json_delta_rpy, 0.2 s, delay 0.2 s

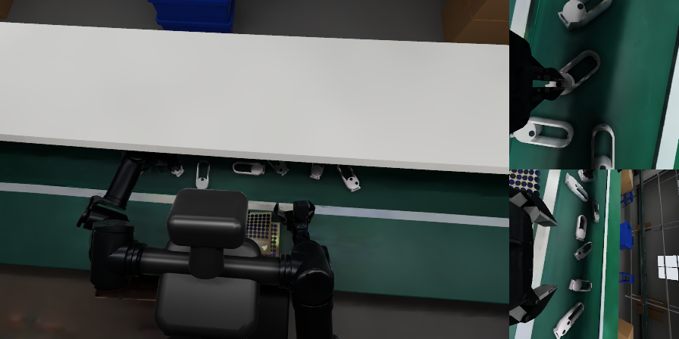R 249 -216 157, 80 14 -58, 15 -99 -3, 107. L 387 285 38, 8 1 -100, 18 -98 0, 12. Camera 4 -113 1311, 30 4 -95, 7 -100 -2

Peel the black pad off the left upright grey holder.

{"left": {"position": {"x": 8.9, "y": 8.2, "z": 10.2}, "rotation": {"roll": -0.5, "pitch": 2.0, "yaw": -0.1}, "grip": 0.07}}
